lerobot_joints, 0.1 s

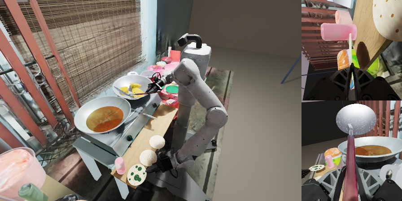R joints 91 48 -140 -125 33 11 11, 278 121 476, 34 93 -15, 92 -36 -16, 20. L joints 147 -73 -112 -73 43 -8 44, 65 578 257, 77 59 -24, -19 -15 -97, 4. Camera -119 907 1103, 33 -71 -62, -91 -42 0
{"right_j1.pos": 91.0, "right_j2.pos": 47.7, "right_j3.pos": -139.5, "right_j4.pos": -124.9, "right_j5.pos": 32.7, "right_j6.pos": 11.2, "right_j7.pos": 11.3, "right_grip.pos": 24, "left_j1.pos": 147.2, "left_j2.pos": -72.8, "left_j3.pos": -111.8, "left_j4.pos": -72.8, "left_j5.pos": 43.4, "left_j6.pos": -8.1, "left_j7.pos": 43.7, "left_grip.pos": 4}

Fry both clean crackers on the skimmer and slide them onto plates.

{"right_j1.pos": 96.7, "right_j2.pos": 53.1, "right_j3.pos": -141.8, "right_j4.pos": -121.8, "right_j5.pos": 40.2, "right_j6.pos": 15.2, "right_j7.pos": 2.8, "right_grip.pos": 0, "left_j1.pos": 147.2, "left_j2.pos": -72.8, "left_j3.pos": -111.8, "left_j4.pos": -72.8, "left_j5.pos": 43.4, "left_j6.pos": -8.1, "left_j7.pos": 43.7, "left_grip.pos": 0}
